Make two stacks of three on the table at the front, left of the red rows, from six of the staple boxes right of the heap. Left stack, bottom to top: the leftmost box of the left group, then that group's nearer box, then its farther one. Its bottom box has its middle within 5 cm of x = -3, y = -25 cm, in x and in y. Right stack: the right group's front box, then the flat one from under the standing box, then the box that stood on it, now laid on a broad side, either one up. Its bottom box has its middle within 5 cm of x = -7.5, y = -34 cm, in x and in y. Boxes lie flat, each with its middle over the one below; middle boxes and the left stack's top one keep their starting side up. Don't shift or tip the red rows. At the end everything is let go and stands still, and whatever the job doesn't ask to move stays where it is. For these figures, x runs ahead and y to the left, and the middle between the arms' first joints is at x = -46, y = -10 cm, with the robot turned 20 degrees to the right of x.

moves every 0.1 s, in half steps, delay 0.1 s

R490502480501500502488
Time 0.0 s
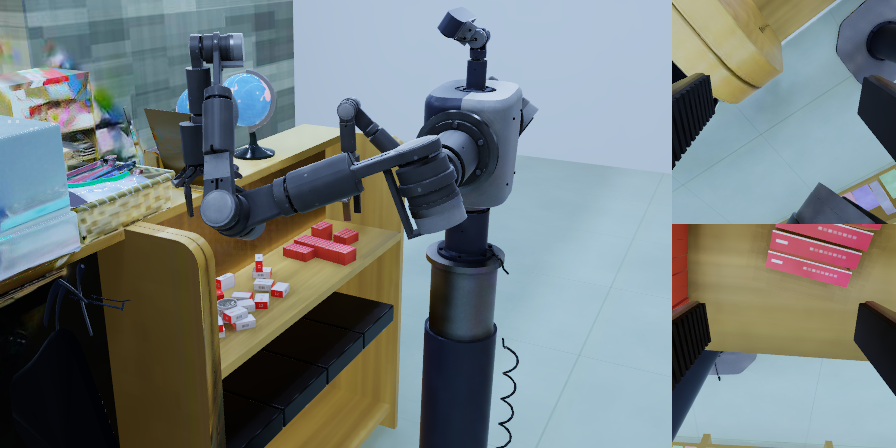C520 R514698803506600497541501591074e570664805 L434631619502600500591498542074e446613581

R476500462502500504488
R459500430502498506491
R447502407504496509500
R441500397505494513500e466506449
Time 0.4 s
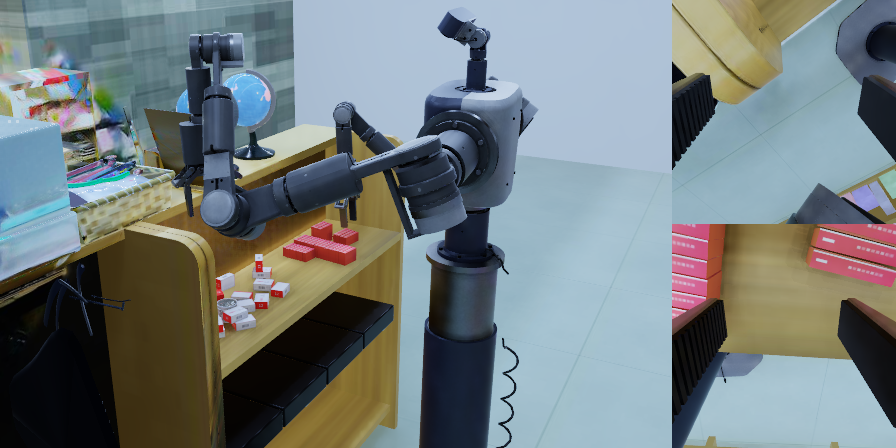C520 R509700793505600498541500591060e566666799 L434631619502600500591498542074e446613581

R439500393505494513500e466502449
R442500396506494515500
R442500394506494515500
R443500392506494515500
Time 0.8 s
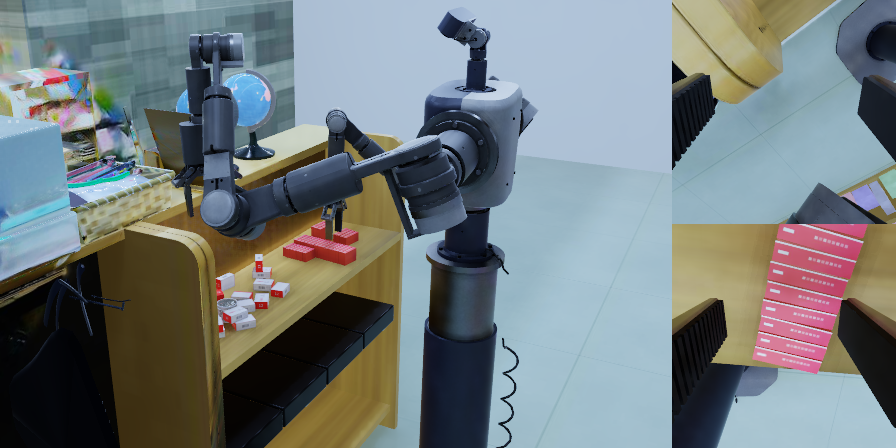C520 R497701771496600502539500592060e560667787 L434631619502600499591498542074e446613581

R442500390505492517500
R443500392505492517500e474494446
R444500393506494515500e471488449
R442498396506494515500
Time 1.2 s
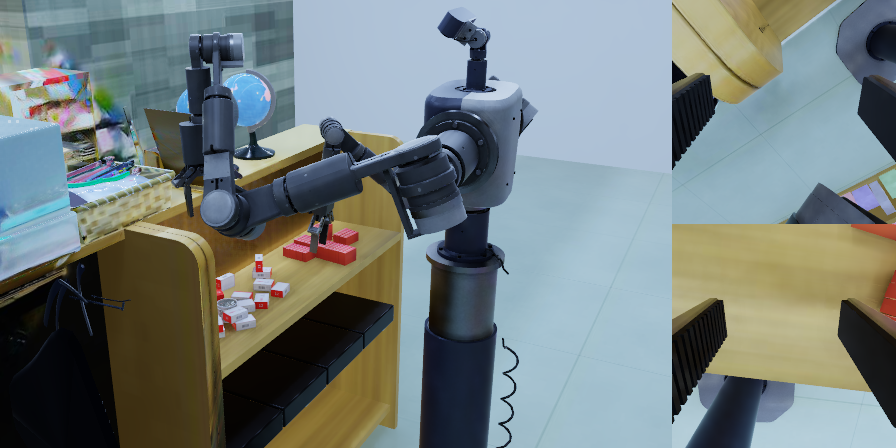C520 R485702749485599506536500593060e554668773 L434631619502600499591498542074e446613581

R443498392503494514500
R443500392505494513500
R445500393505496511500
R451506406501496508500e471474456
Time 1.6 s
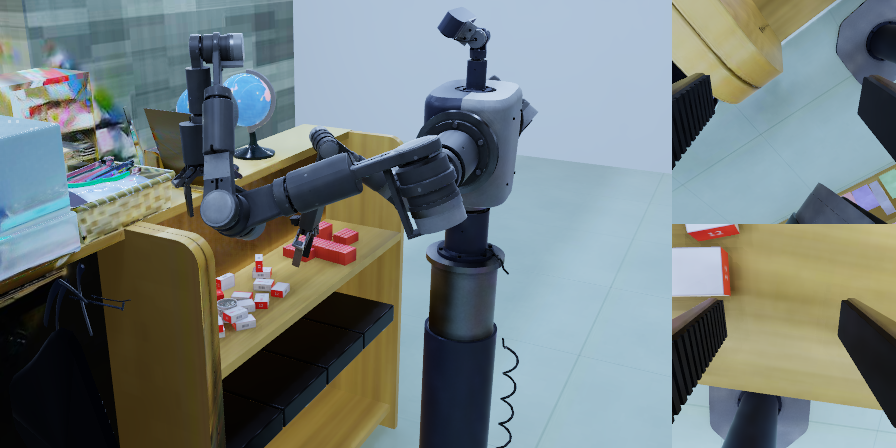C520 R474704728476597510534499594060e549665760 L434631619502600499591498542074e446613581

R456512423500496506500e475474471
R467518466502498506500
R481524490
R491514499
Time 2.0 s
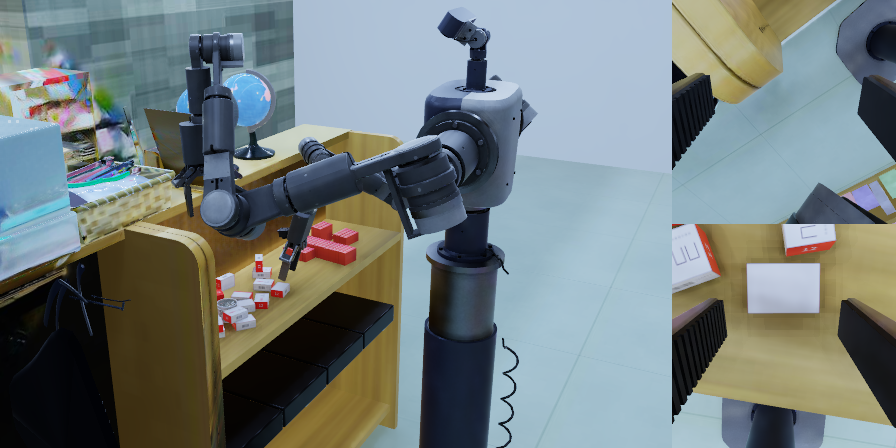C520 R466707714472595510532500595060e545662753 L434631619502600499591498542074e446613581

Re496494510
R496496502e494494511
R493494505
R493496503
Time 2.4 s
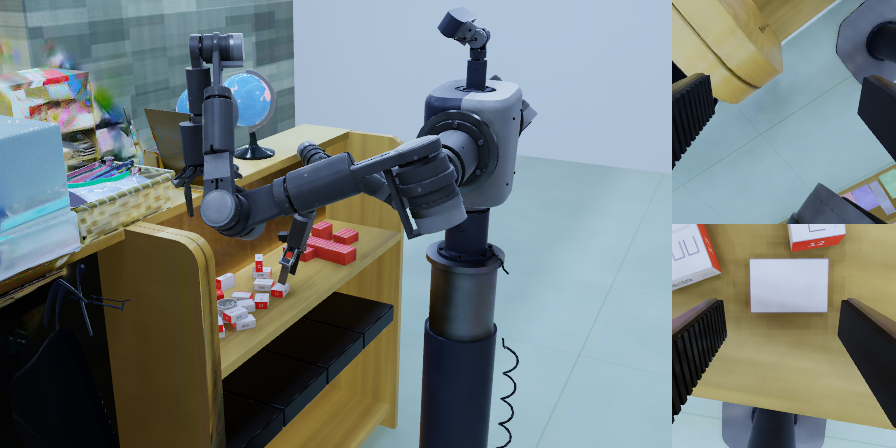C520 R466709714472596509532500595060e545662753 L434631619502600499591498542074e446613581

R494496502
R498496501
hold
hold
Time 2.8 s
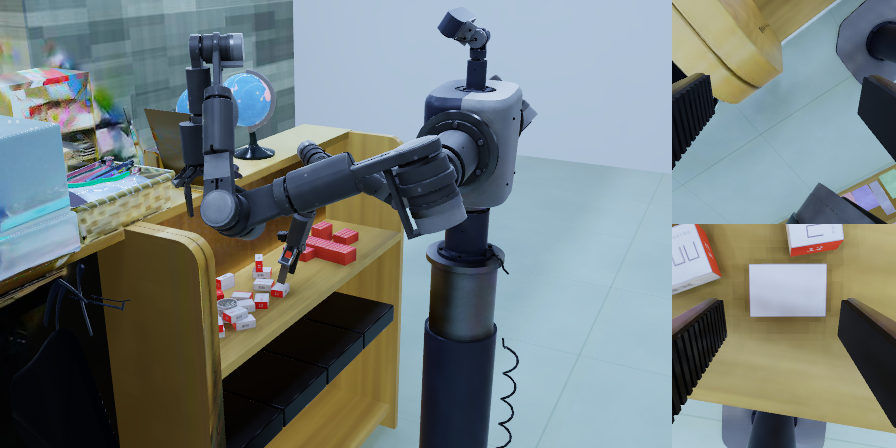C520 R465709714472595510532500595060e545661754 L434631619502600499591498542074e446613581

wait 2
R490514506
R482526514
R486538512
R488544507
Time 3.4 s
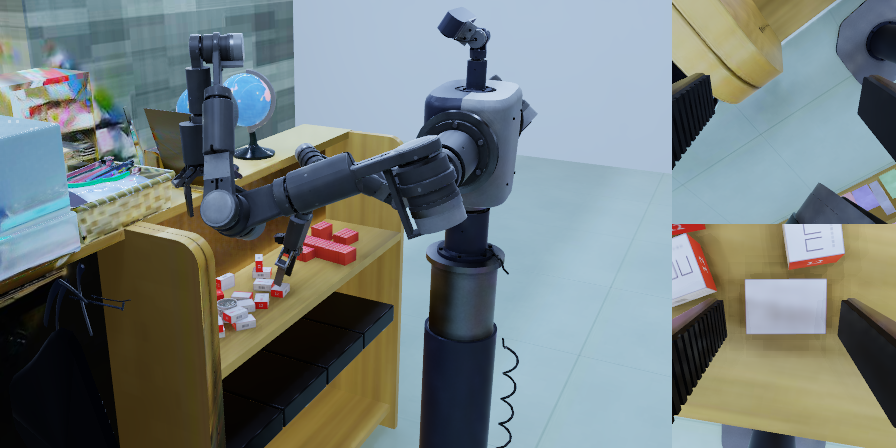C520 R462712715471595509532500595060e545661755 L434631619502600499591498542074e446613581

R493534505e498496516
R497522503e492492518
R496510506502498499475
R499504503502500499475
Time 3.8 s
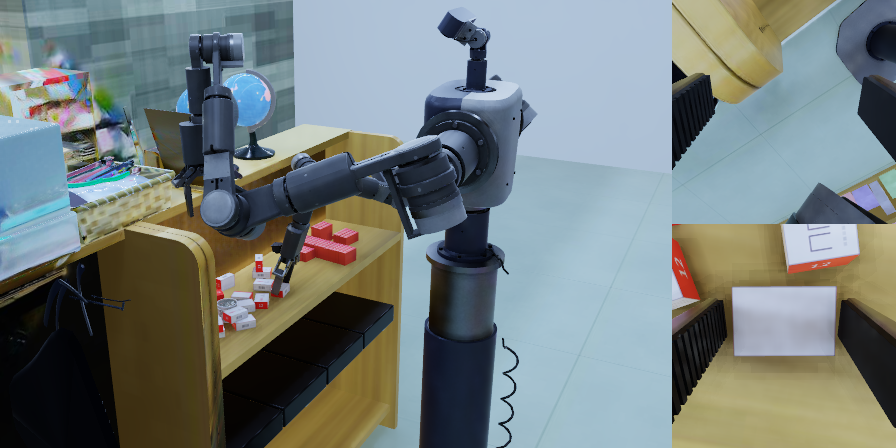C520 R461718716471595509532500595056e545662757 L434631619502600499591498542074e446613581

R500500500500500500482
R499500498500498500490
R500502500500500500490
R502500499500500500490
R503488501
R503476503
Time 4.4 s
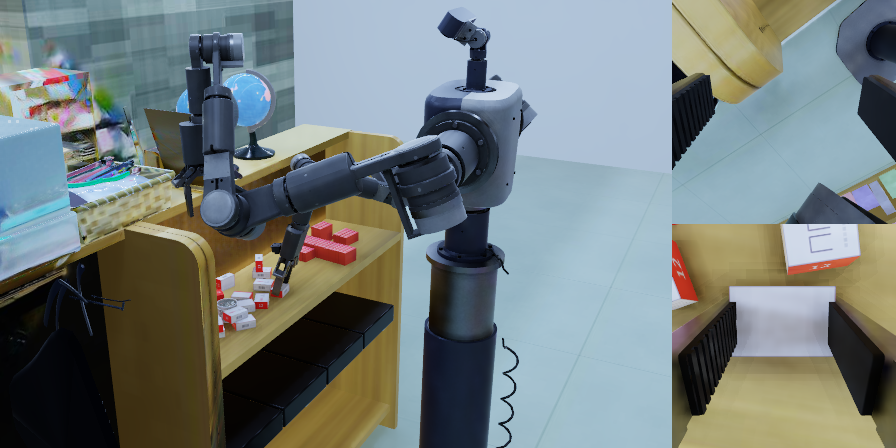C520 R461718716471595510532500595045e545661757 L434631619502600499591498542074e446613581

R528476515500508500490
R552478526500516500490
R573490535500524500490
R586500542501532502490e537532537
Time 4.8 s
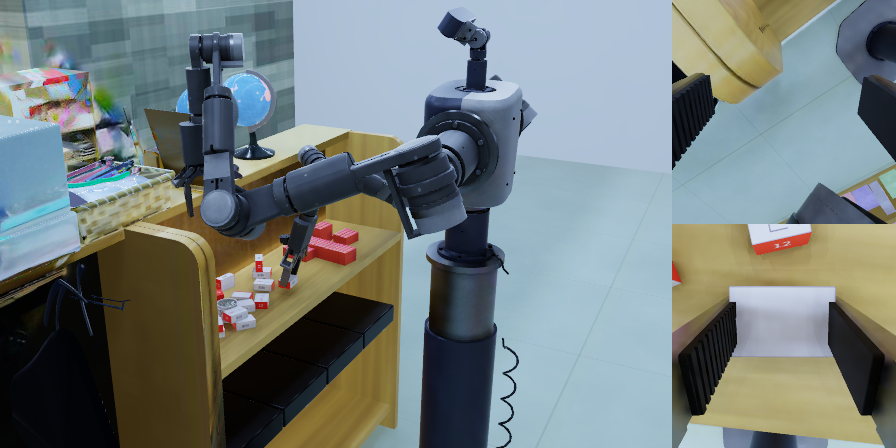C520 R469713720472595512540500592045e547663760 L434631619502600499591498542074e446613581

R572510533500522500490e533526538
R550516527500510500490
R528520515500506500490
R513522505
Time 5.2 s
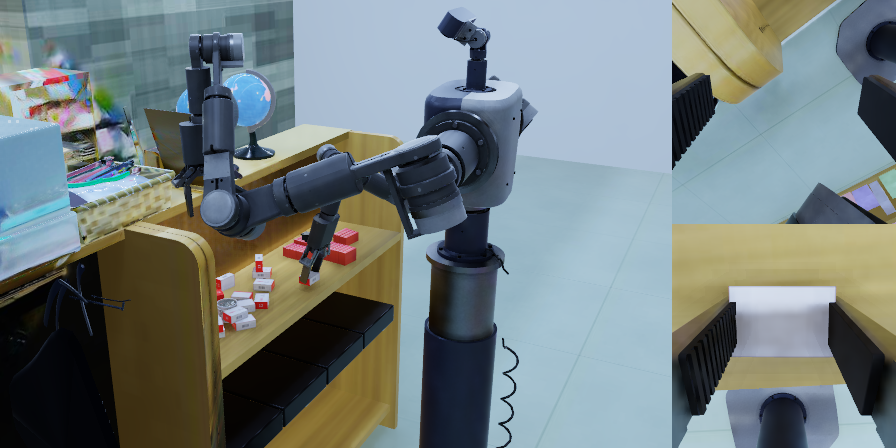C520 R481714727474595516553500585045e553668766 L434631619502600499591498542074e446613581

R505516502
R503512501e500496515
R501508502e497494514
R500502504
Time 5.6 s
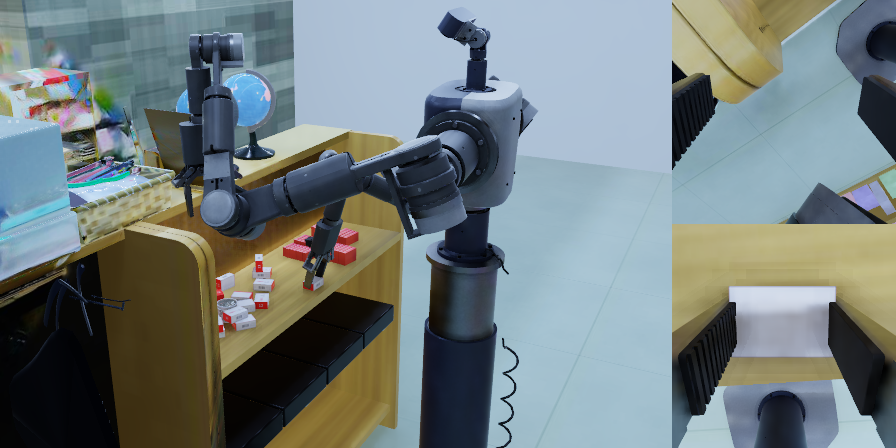C520 R483718727475595516553500585045e555669767 L434631619502600499591498542074e446613581

hold
hold
hold
R500498500500500500518
R500496500500500500518
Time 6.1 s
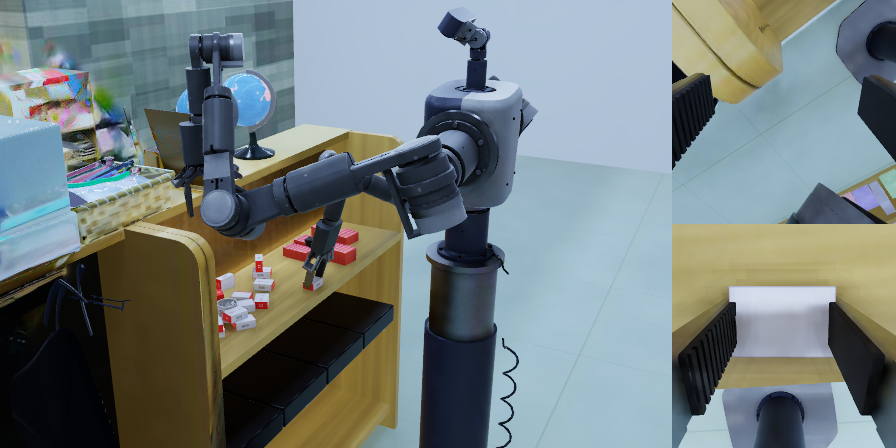C520 R483718727475595516553500585046e555669768 L434631619502600499591498542074e446613581

R500484500500500500514
R500474500
R483464511506496515509
R469458525513494527509e495484541
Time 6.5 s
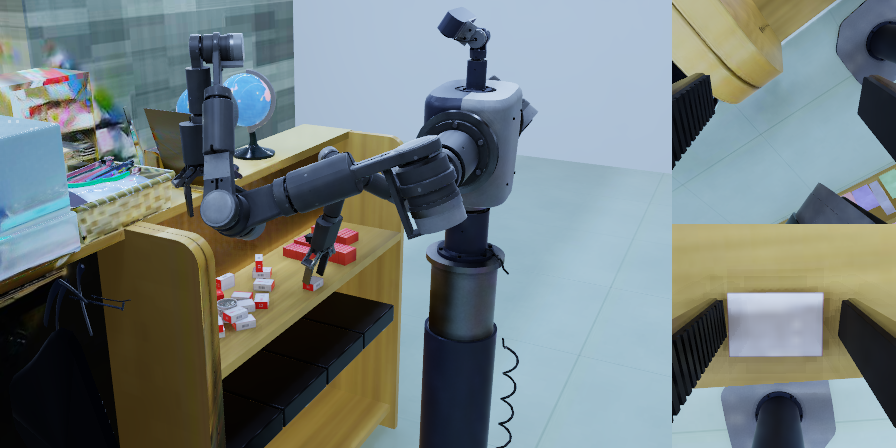C520 R483714728473595517553500585061e554668770 L434631619502600499591498542074e446613581

R458462539525482546507e512488573
R444464553536470561500
R452476552533464560500
R460482549528462558500
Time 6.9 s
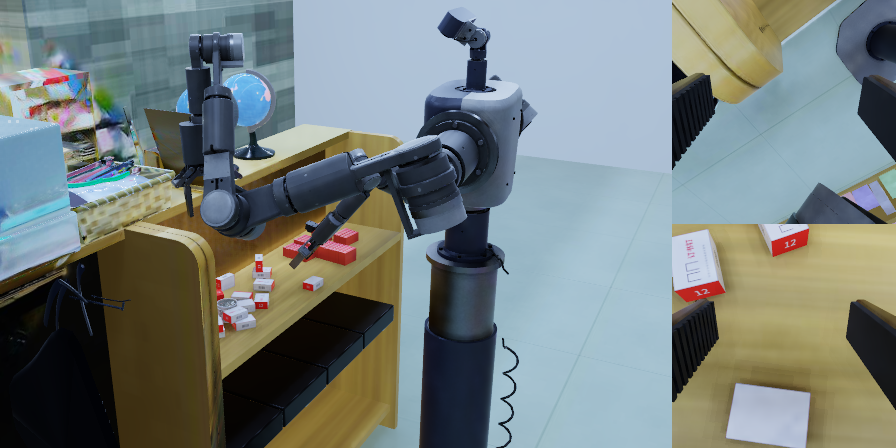C520 R471705735437573525539501592067e557665784 L434631619502600499591498542074e446613581

R457486554525462555500e520418643
R443478560526458554500e563456617
R445502557512462540500
R443518551506460530500
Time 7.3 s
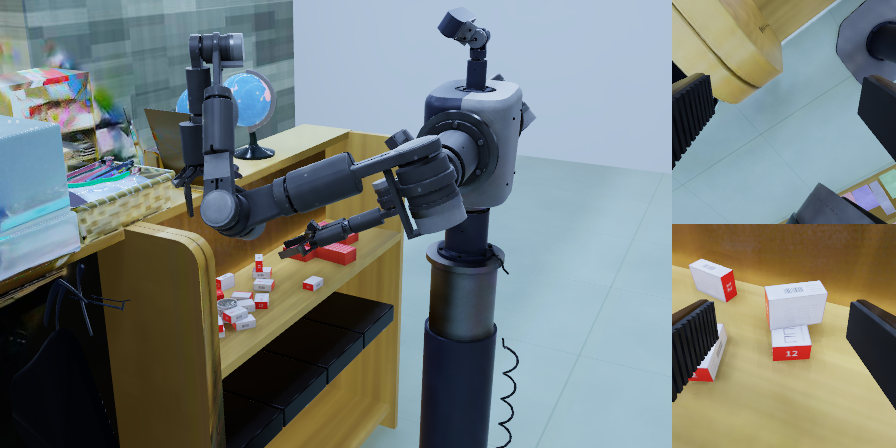C520 R459700742407536508508499600067e564654809 L434631619502600499591498542074e446613581

R453524539500474506500
R469532525499488481500
R480506508497494488500
R488492507
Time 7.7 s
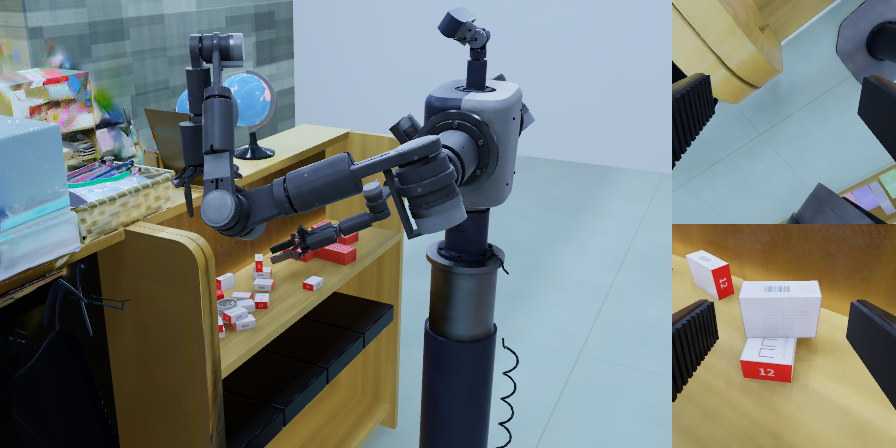C520 R451705748406534492491500600067e569646820 L434631619502600499591498542074e446613581

hold
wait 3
R490510497
R481522495500498500500
R476526495
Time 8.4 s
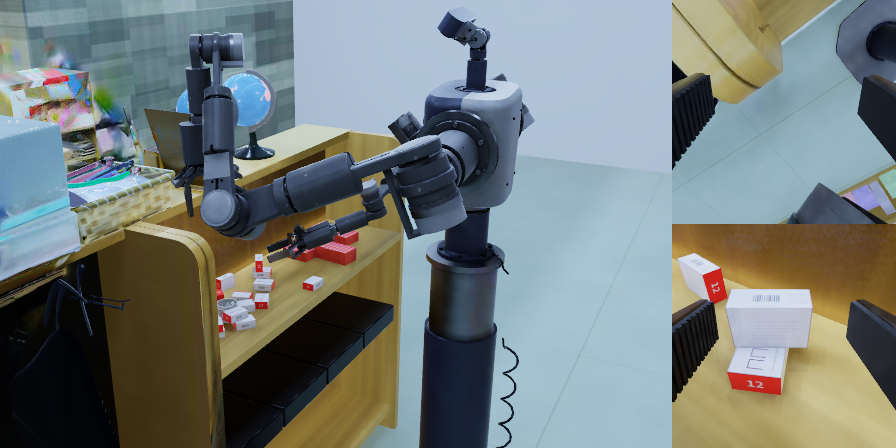C520 R448707749407535491491500600067e568644820 L434631619502600499591498542074e446613581

R474524495
R481516497
R488510498
R493506499500500500467
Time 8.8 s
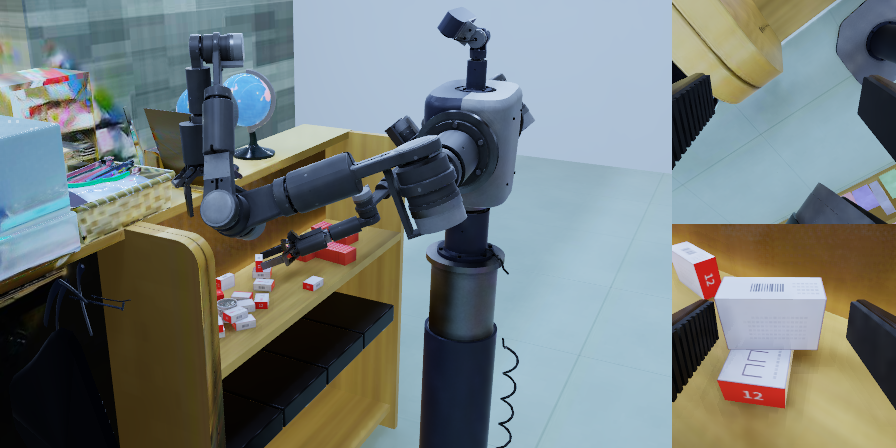C520 R444711748407535491490500599067e566647817 L434631619502600499591498542074e446613581

R497504497500500500467
R497502499500500500476
R500500500500500500490
R500500500500500500490
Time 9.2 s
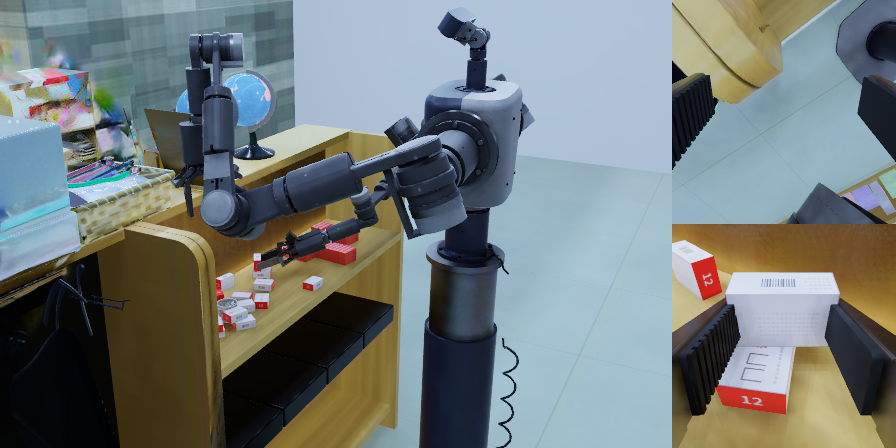C520 R443711748407535491490499599045e565647817 L434631619502600499591498542074e446613581

R500500500500500500490
R504488500
R508476499
R540478499
R573486498
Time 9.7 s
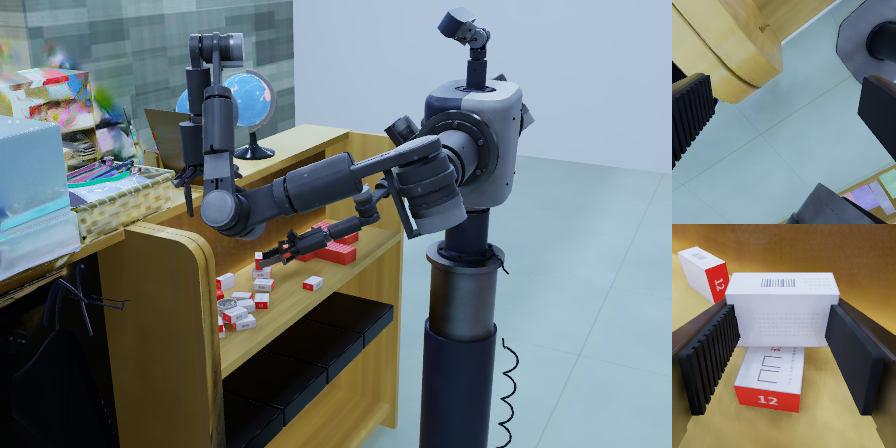C520 R445708746407534490490501599045e566646818 L434631619502600499591498542074e446613581

R594500496
R600508496500498496490
R582514495505486470490
R559510497509476447490
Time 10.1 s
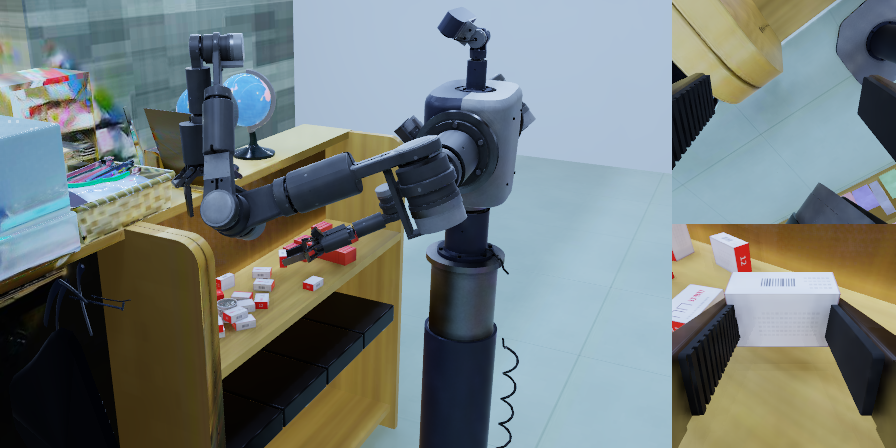C520 R465710745409541488487500599045e572642824 L434631619502600499591498542074e446613581

R532486509513474447490
R523484510516474450490
R515484511519474451490
R512482508523474452490
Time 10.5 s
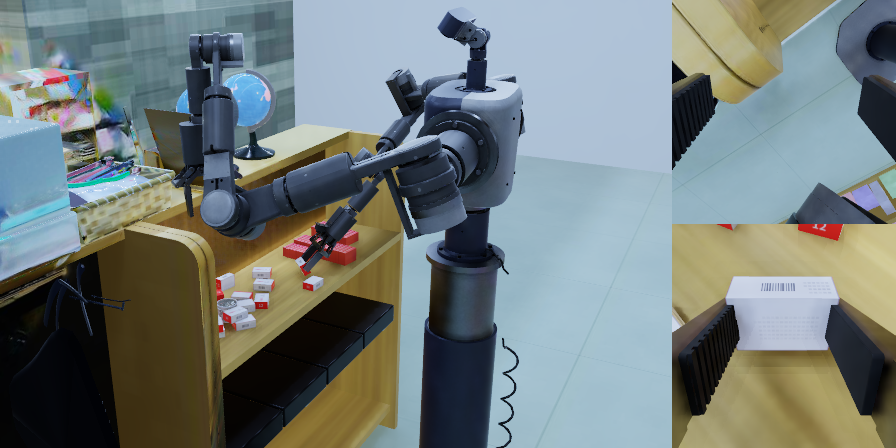C520 R477713745439576478468502595045e559609828 L434631619502600499591498542074e446613581

R512484508528472452490e414350410
R517488504531472449490e424410410
R520492501533472448490e428466408
R521496494530474451490
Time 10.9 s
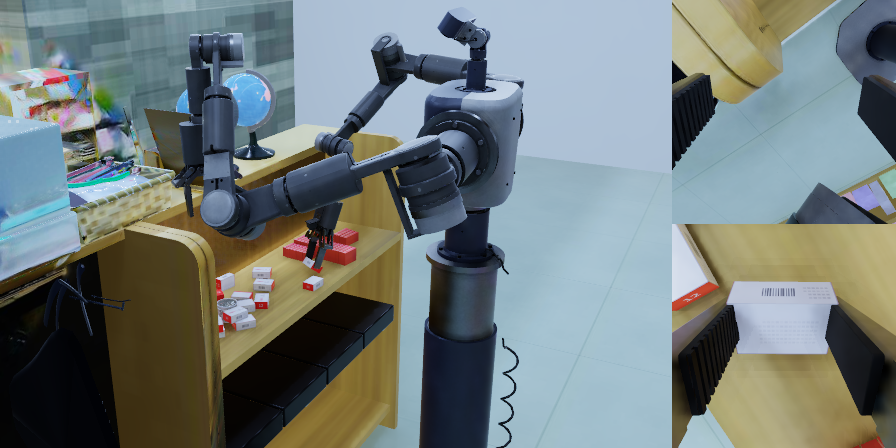C520 R483712747477596486448500586045e542585812 L434631619502600499591498542074e446613581

R529504491533474454490
R531506487536474455490
R535510490537474459490
R541516485537474463490
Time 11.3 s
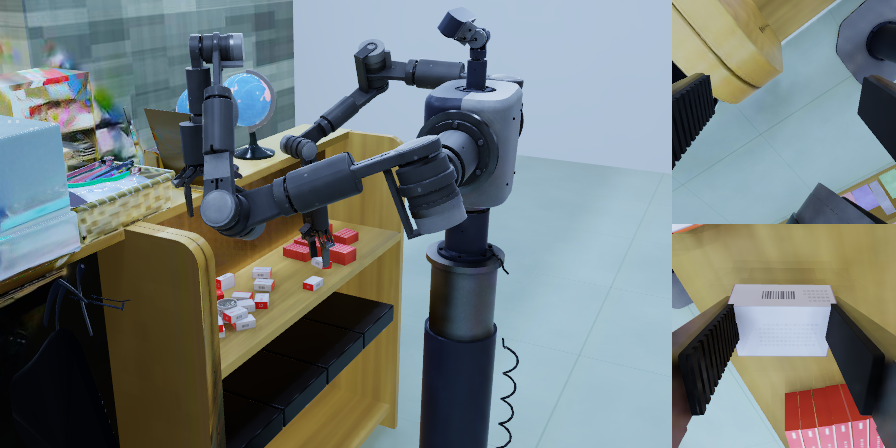C520 R490712747512599511433500574045e528588790 L434631619502600499591498542074e446613581

R526522485520484481490e476556432
R513526484503494497490e496544491
R510520492
R504514500
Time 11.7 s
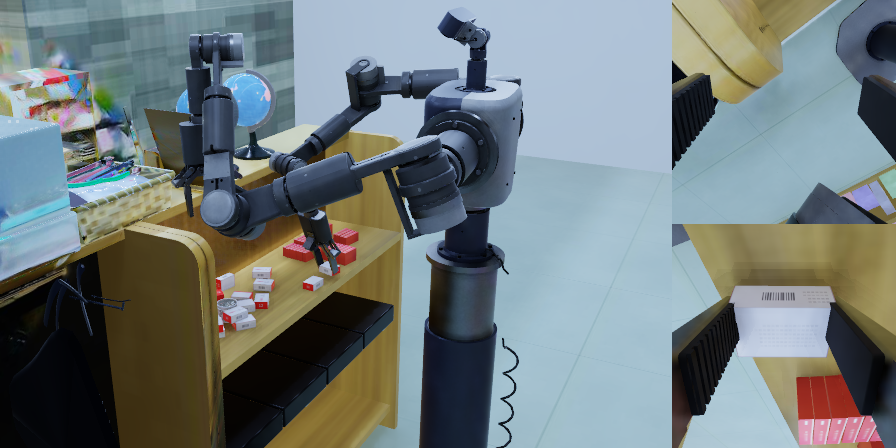C520 R495716745522594526425500567045e523597776 L434631619502600499591498542074e446613581

R500506500
hold
hold
hold
R501500502500500500518
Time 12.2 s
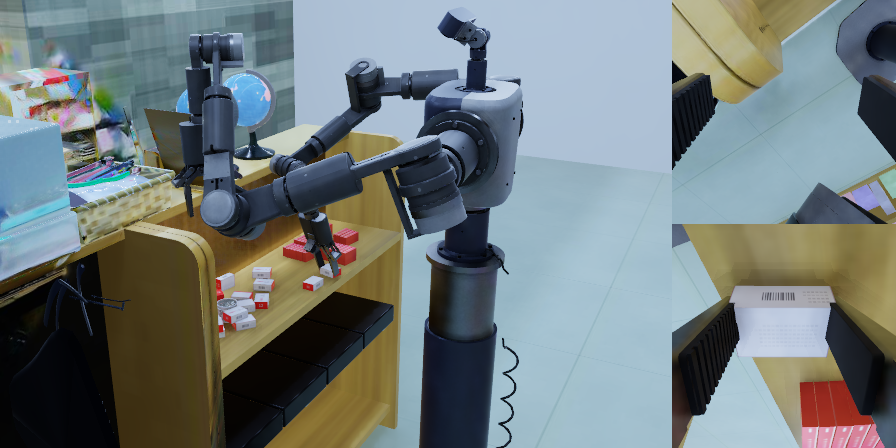C520 R496717745523594525425500567045e523598776 L434631619502600499591498542074e446613581

R500498500500500500518
R500484500500500500514
R500470500
R478466500492514507488e512492540
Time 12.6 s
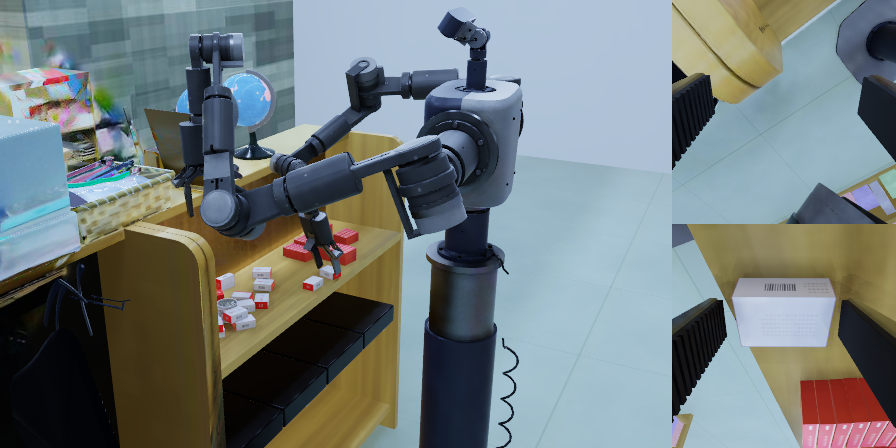C520 R496715745523594525425500567060e524597778 L434631619502600499591498542074e446613581

R459468500483526518488e522494569
R452478498472542531491
R448486504470554543500
R451488513474554547500
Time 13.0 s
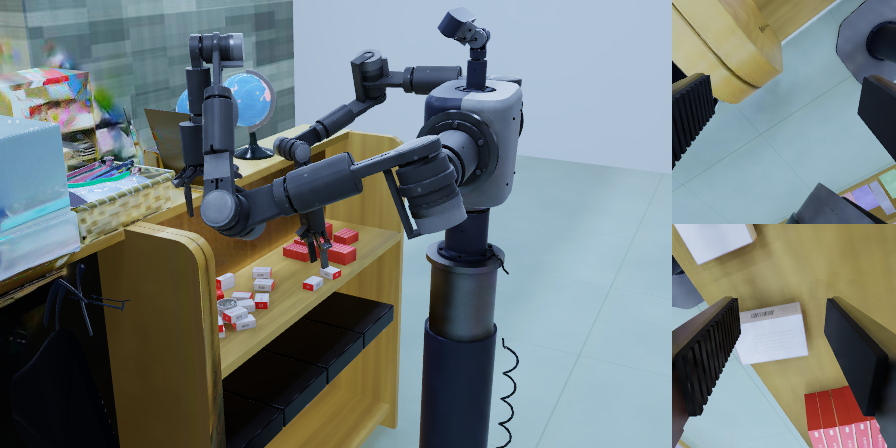C520 R487710743509599506444500583047e529594792 L434631619502600499591498542074e446613581

R455490516478554548500
R454490508484554550500e544486564
R454492510489552552500e524494533
R437492500493540546500
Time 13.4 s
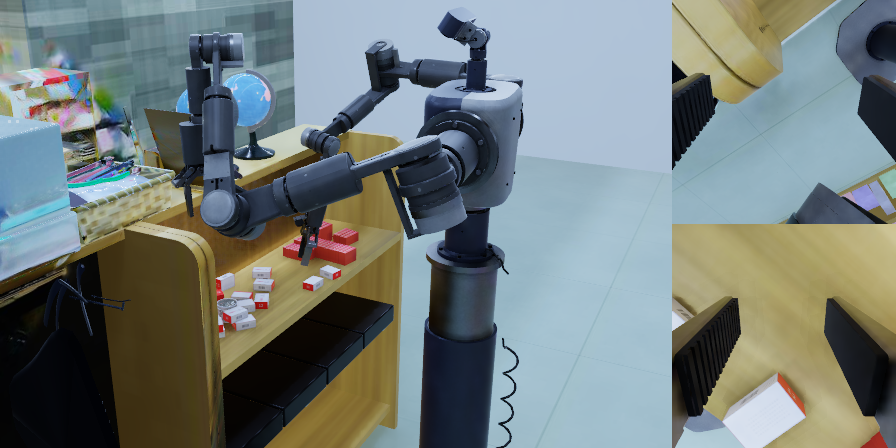C520 R474709745469595497487499599047e538590808 L434631619502600499591498542074e446613581

R424494499499530535500
R410500496500516517500
R409510494
R434518501e489546483
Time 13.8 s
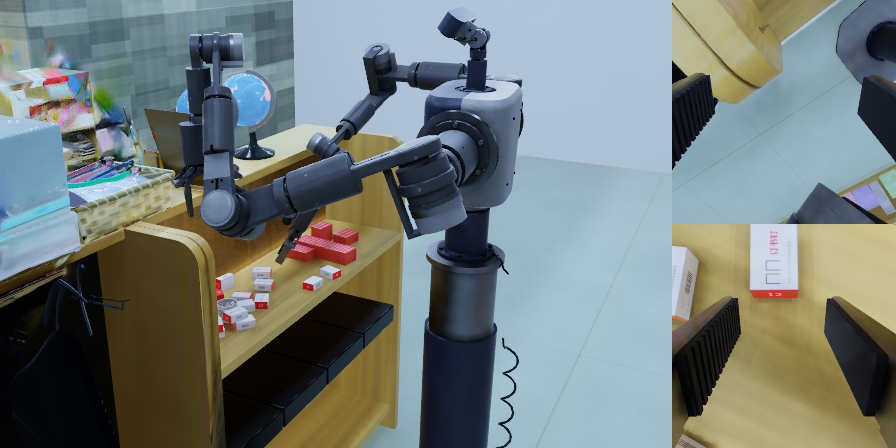C520 R457708746450587503506500600047e536593805 L434631619502600499591498542074e446613581

R466528501e494548491
R488522498
R499506498
hold
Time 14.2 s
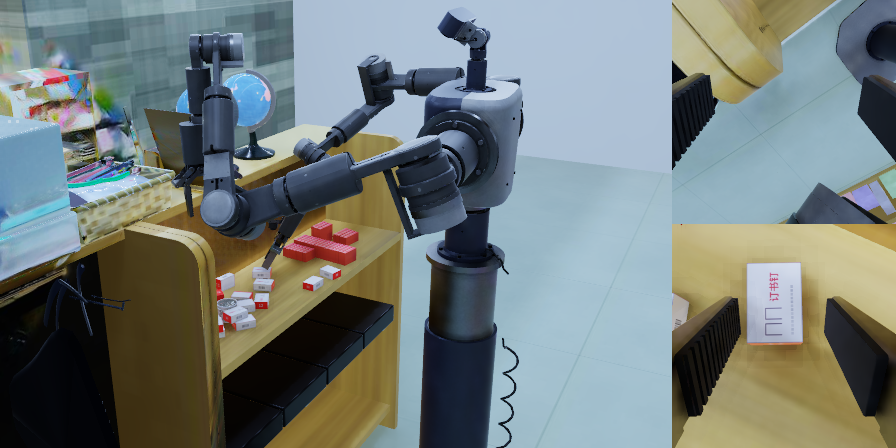C520 R450711746450587503506500600047e534599802 L434631619502600499591498542074e446613581

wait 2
R494510496500498500500
R486522493
R487526495
R488526498
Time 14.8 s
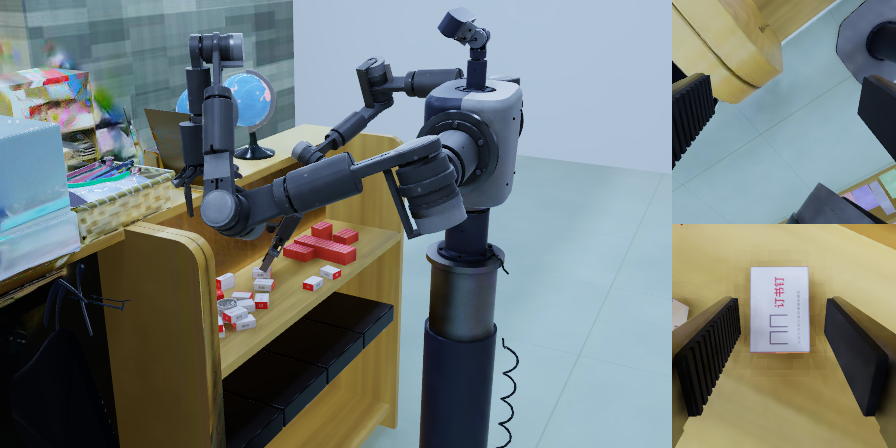C520 R448714746450587503506500600047e533601801 L434631619502600499591498542074e446613581

R491520499
R496514500
R497508499500498500471
R499504498500498500471
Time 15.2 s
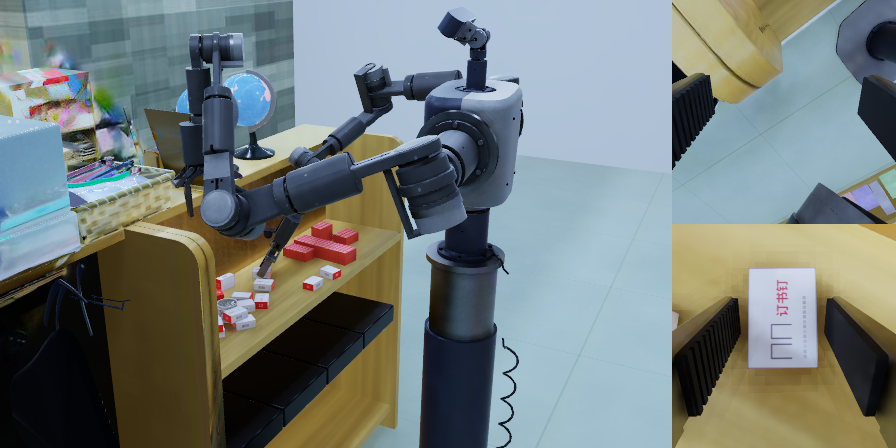C520 R446717745450587503505500600042e532604800 L434631619502600499591498542074e446613581

R500502500500500500480
R501500502500500500490
R500500500500500500490
R500502500500502500490
R504488498
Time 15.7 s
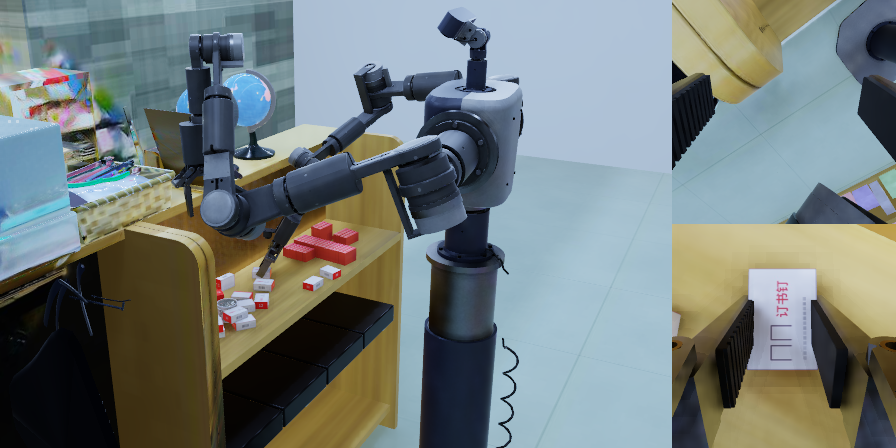C520 R446718745450587502505500600028e533604800 L434631619502600499591498542074e446613581

R507476497500498500490
R536470481500474500490
R564468465500452500490
R584472463500430500490
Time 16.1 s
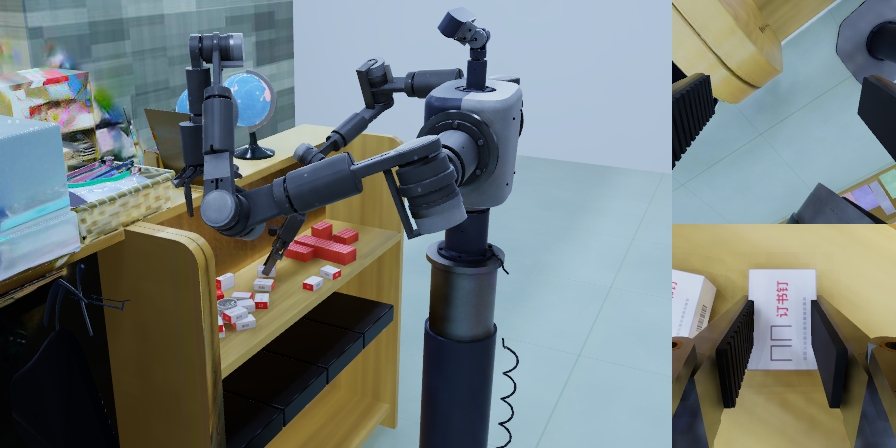C520 R452714740451587495490500599028e535601804 L434631619502600499591498542074e446613581

R594478460500412500490e560492579
R591484469500420500490e559512571
R555492482498454501490
R553494483497456499490
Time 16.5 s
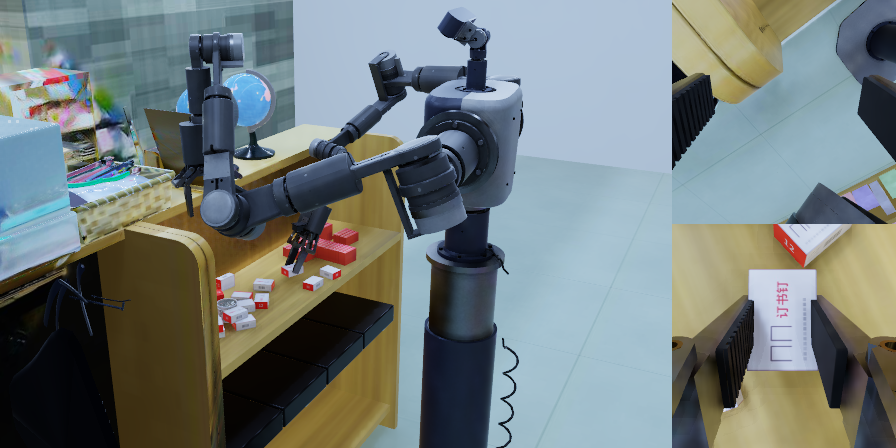C520 R470710732461587469437499577028e545599817 L434631619502600499591498542074e446613581

R544494480499462498490
R536500483499478498490
R548504476500470500490
R534512484500484500490e512526508
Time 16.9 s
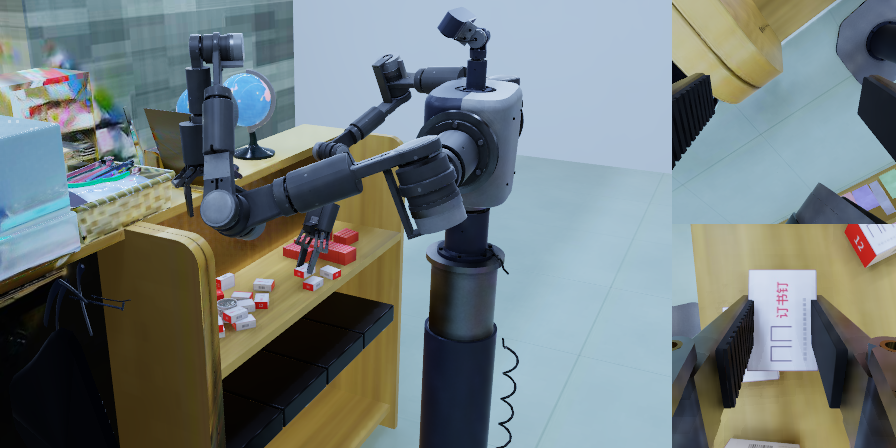C520 R479709726471587459418500557028e548601820 L434631619502600499591498542074e446613581

R515518494e506524504
R509516494
R504512498
R500506500
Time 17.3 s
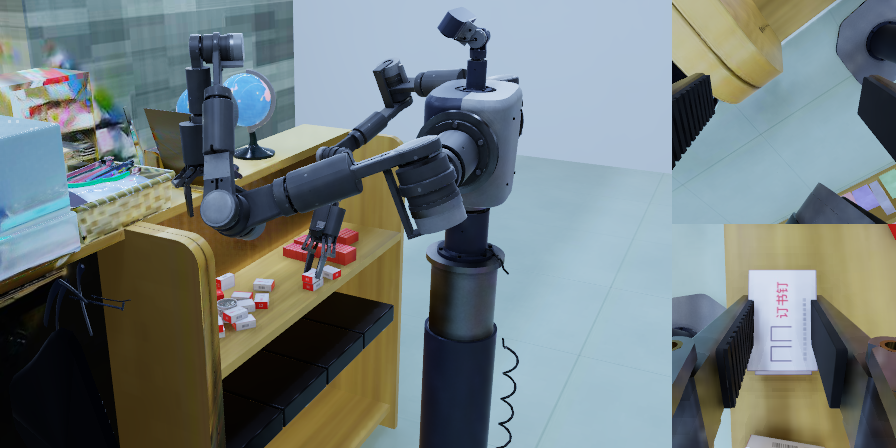C520 R483712725473587458416500554028e549605821 L434631619502600499591498542074e446613581

hold
hold
hold
R500500500500500500517
R500498500500500500517
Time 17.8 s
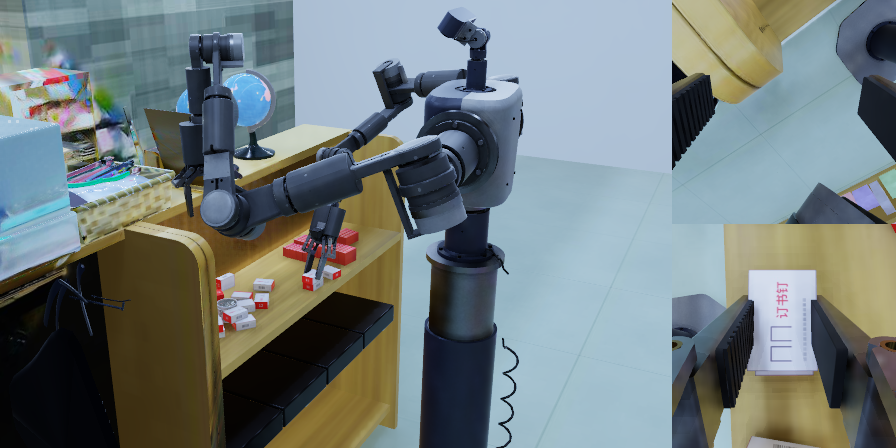C520 R483712725473587458416500554030e549605821 L434631619502600499591498542074e446613581

R500486500500500500514
R500472500
R508468514503502497522
R516468528507504495521
